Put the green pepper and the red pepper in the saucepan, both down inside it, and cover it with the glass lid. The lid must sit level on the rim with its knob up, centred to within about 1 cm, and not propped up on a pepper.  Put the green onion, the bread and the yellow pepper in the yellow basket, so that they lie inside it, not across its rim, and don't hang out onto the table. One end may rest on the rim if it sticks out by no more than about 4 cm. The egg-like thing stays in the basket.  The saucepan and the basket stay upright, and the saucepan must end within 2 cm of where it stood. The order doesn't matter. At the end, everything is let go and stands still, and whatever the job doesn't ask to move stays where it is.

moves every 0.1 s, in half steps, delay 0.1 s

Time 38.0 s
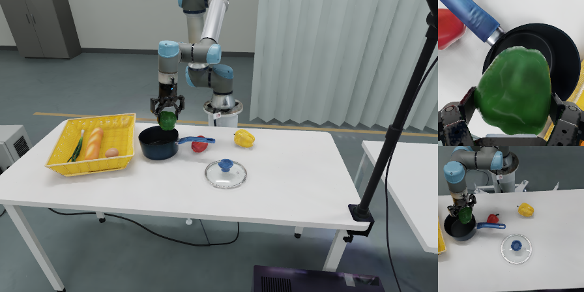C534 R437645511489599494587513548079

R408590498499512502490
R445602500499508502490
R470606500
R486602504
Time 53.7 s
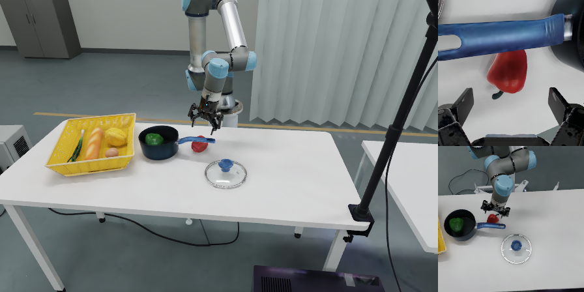C534 R480657510476597509590526466088

R506512502
R504508501
R503504503
R501504503
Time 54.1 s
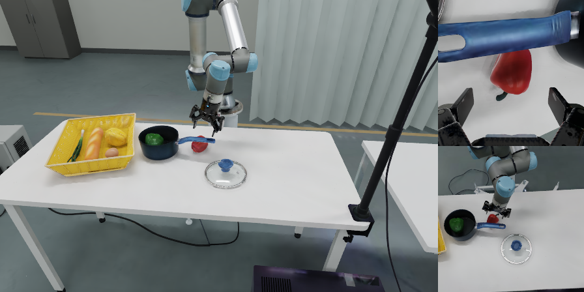C534 R480658510476597509590526465088

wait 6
R497512501
R495526502
R488550504
R483570507
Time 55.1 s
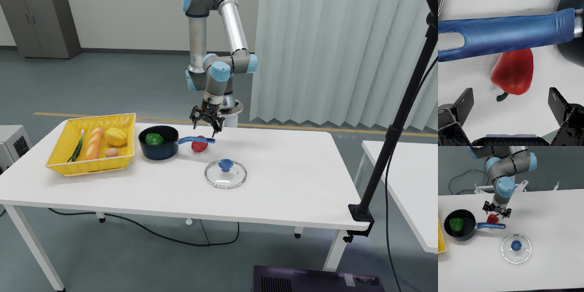C534 R480661510476597509590526465088

R478576507
R478574507
R481560506
R485546506
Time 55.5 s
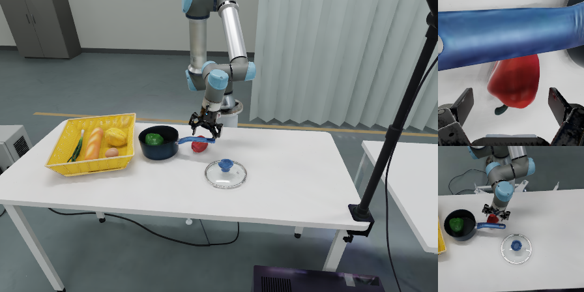C534 R478670511476597509590525465088

R490530503500500500460
R493516502500500500460
R495508502502500501460
R496502501
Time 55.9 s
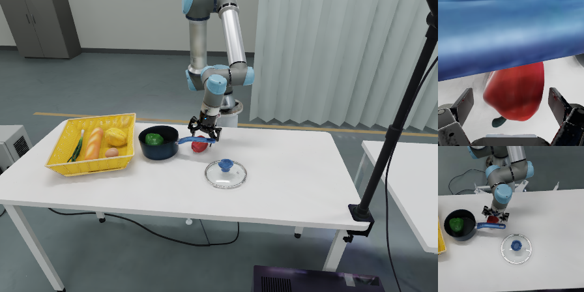C534 R477673512476597509590525466080

R496500501500500500460
R496498501500500500460
R494492504500502500460
R495486509500502500460
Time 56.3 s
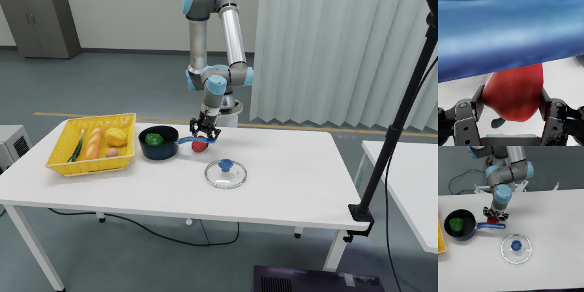C534 R477673512476597509590526466062

R488478521500502500460
R484472533
R485448531
R488426523
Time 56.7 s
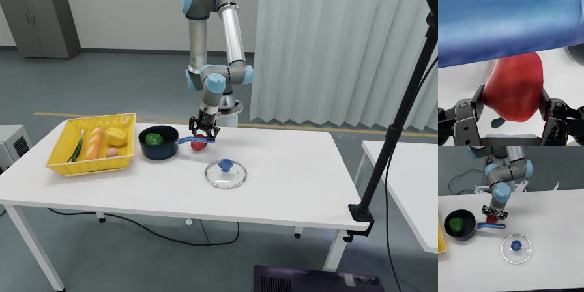C534 R476671514476597510590526465062

R493418514
R495416507
R497430501
R498446499
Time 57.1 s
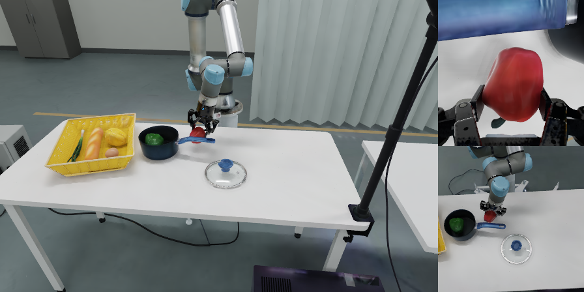C534 R475662516476597510590526465062

R498464499
R498476499
R498486499
R499490497
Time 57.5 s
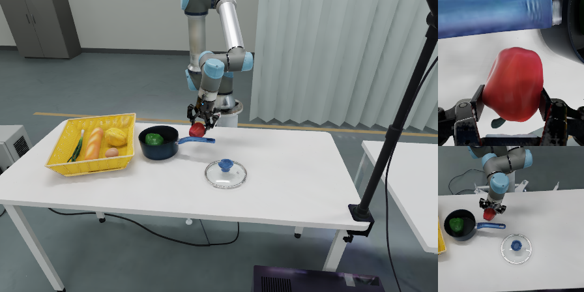C534 R475658517476597510590526465062

R499492497
R499494497
R501494498
hold
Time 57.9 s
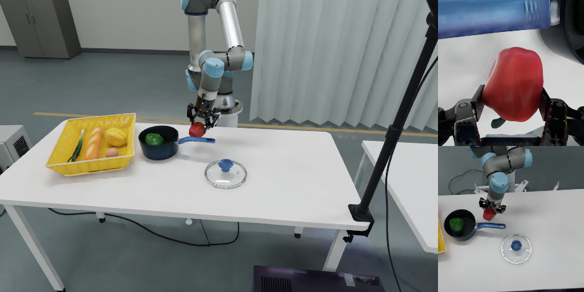C534 R475657516476597510590526465062

hold
hold
hold
hold
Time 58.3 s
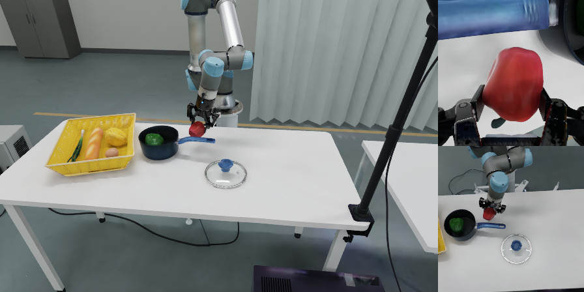C534 R475657516476597509590526465062

hold
R500488500
R498472499
R492450497501512503490
R487432495501524503490
R472438490502552505490
R458448486504576508490
